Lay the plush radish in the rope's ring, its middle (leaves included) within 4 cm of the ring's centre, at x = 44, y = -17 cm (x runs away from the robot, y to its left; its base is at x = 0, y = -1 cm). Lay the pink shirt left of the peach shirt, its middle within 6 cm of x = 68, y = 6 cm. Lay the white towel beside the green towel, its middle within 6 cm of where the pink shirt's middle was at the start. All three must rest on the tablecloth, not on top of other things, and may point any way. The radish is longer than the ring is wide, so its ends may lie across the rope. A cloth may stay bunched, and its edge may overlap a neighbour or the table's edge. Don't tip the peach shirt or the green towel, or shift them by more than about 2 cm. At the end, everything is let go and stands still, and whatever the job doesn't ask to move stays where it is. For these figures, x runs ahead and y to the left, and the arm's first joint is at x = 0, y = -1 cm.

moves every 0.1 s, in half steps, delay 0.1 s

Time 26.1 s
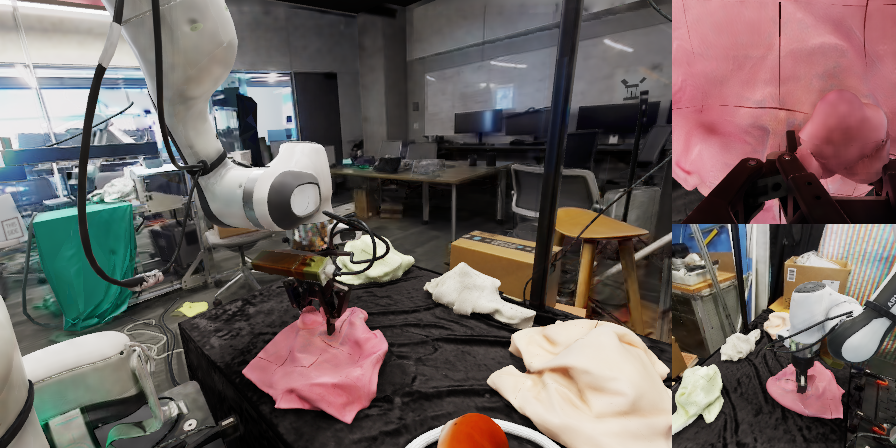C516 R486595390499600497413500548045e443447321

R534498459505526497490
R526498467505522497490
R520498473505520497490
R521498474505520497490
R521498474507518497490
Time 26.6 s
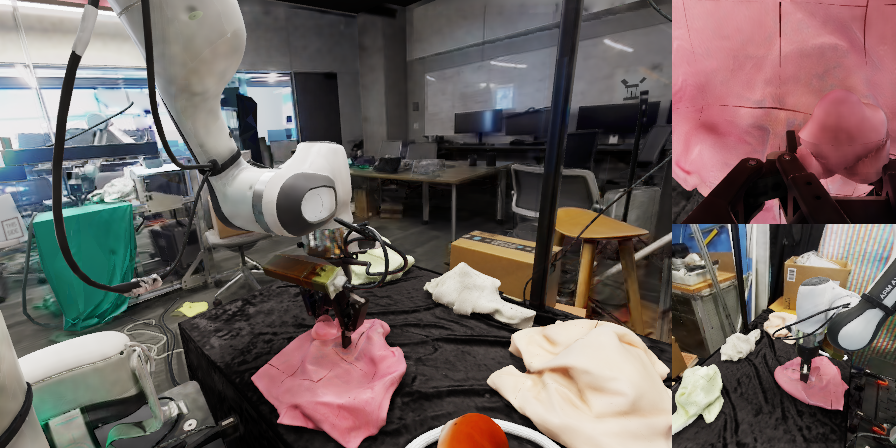C516 R493595381498600497420500560045e444447318

R516498483507514497490
R513498485507512497490
R510498489505512497490
R510498489505512496490
R512498488505512496490
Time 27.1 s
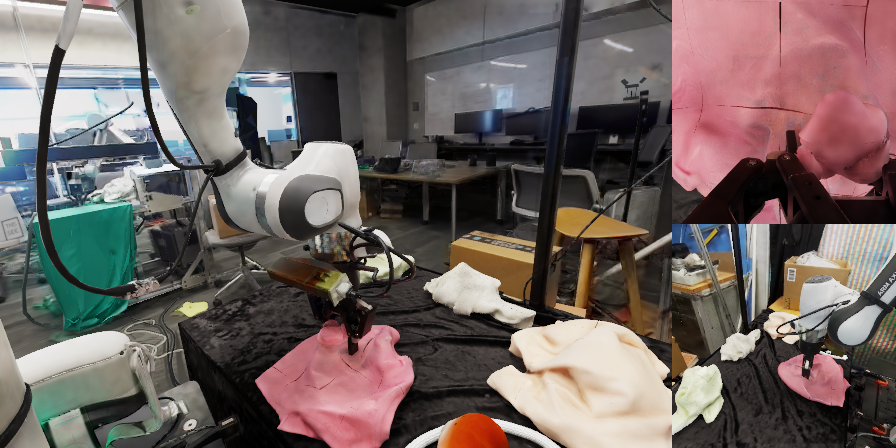C516 R496595377498600498424500565045e444446317

R512498488505512496490
R511498490505510496490
R508498494505508496490
R505498497505506496490
R504498500505504496490
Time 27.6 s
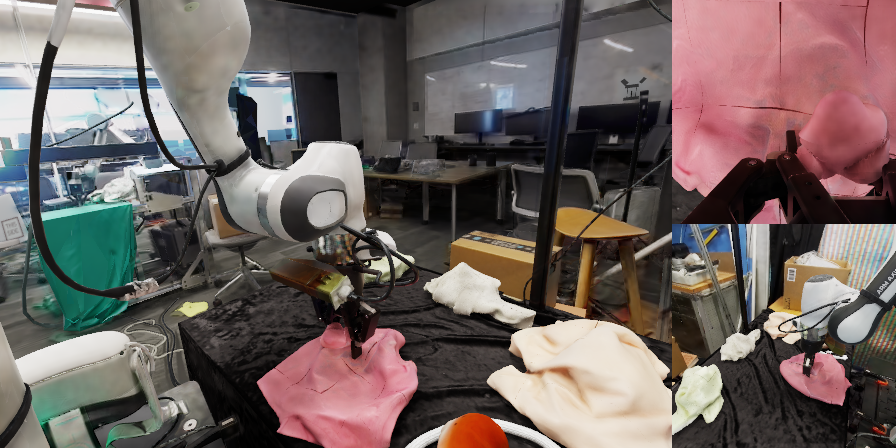C516 R497595375498600498426500567045e444446316

R503496501505504496490
R504496503504502498540
R502496504504500498540
R502496504502500499540
R500498504502500499536
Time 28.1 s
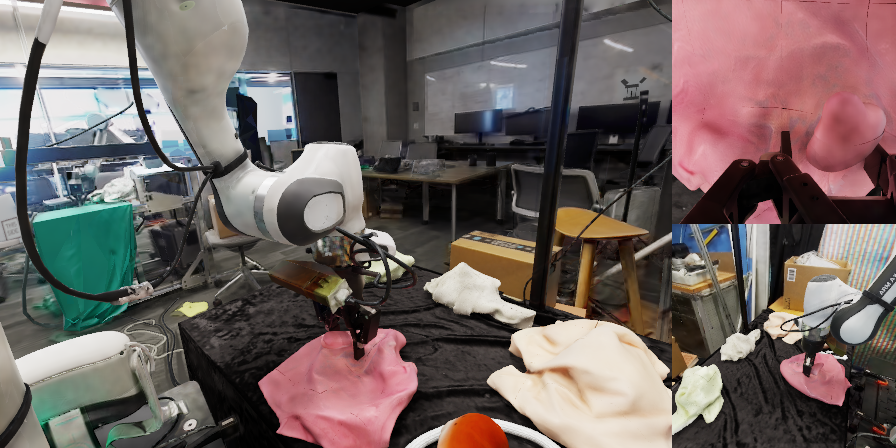C516 R498595374499600499428500569057e444446315

R500498504500500500527
R500498504500500500518
R500498504500500500510
R499498503
R499498503
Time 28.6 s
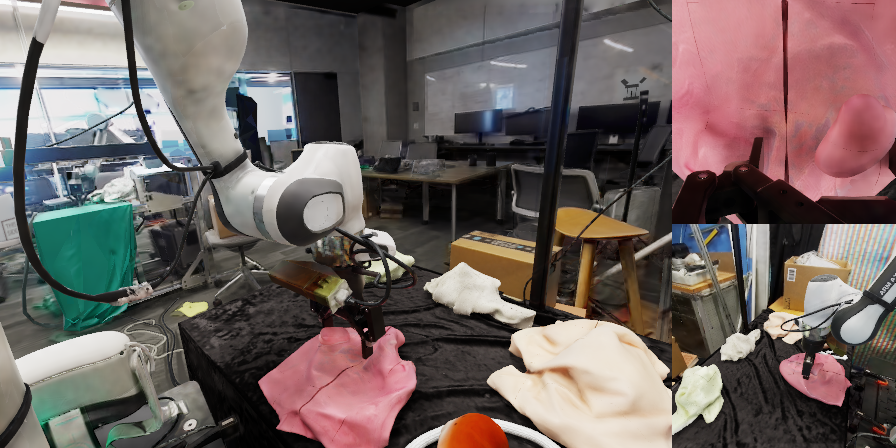C516 R498595374500600500428500569088e444446315

hold
hold
hold
hold
hold
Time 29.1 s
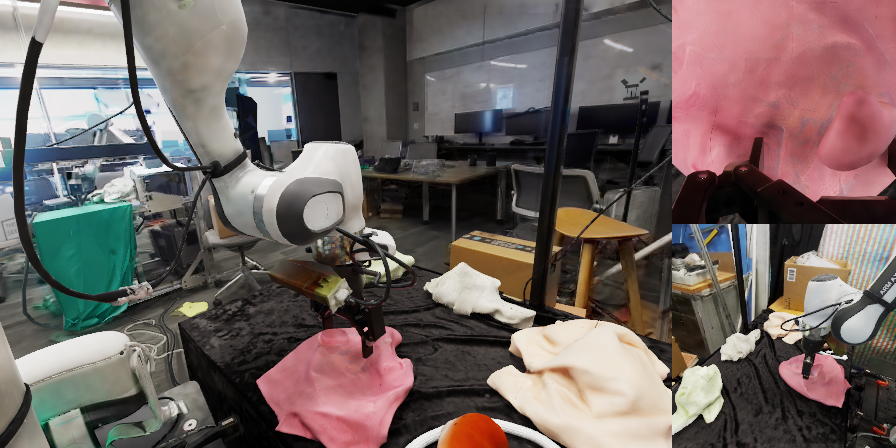C516 R498595375500600500428500569088e444446315

hold
hold
hold
hold
hold
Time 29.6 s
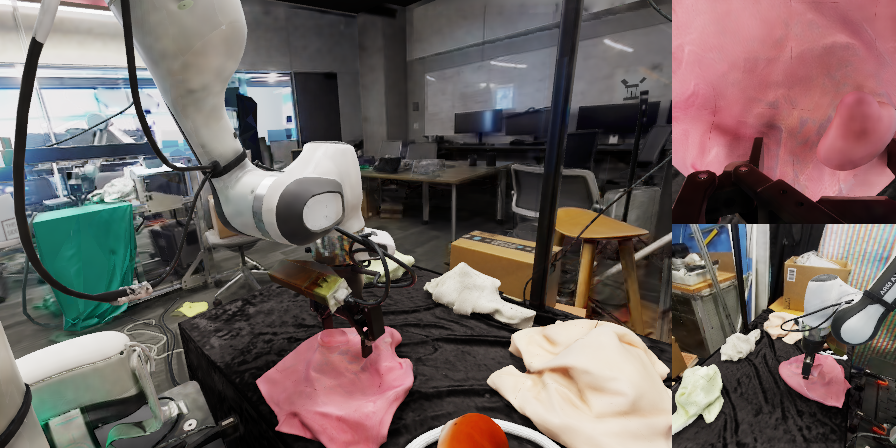C516 R498595375500600500428500569088e443445314

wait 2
R500454500
R501408502
R517370512
R530348521
R551382531501496497500
R567424539
